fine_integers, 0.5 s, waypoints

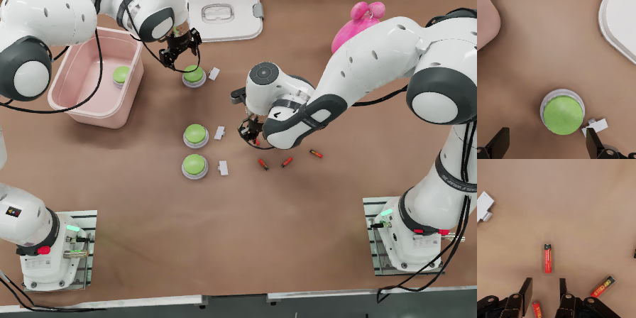R 276 -108 58, 0 0 -100, 35 -94 0, 31. L 545 127 111, 2 0 -100, 61 -79 2, 84. Camera -272 -23 1195, 39 -1 -92, -5 -100 -1
27568,-10773,5796,-30920,-5552,41,3137,54511,12699,11099,29648,10083,311,8375

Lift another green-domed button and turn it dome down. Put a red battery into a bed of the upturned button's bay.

27558,-10780,5790,-30927,-5543,48,3134,55110,10434,7476,30406,8077,-72,8407
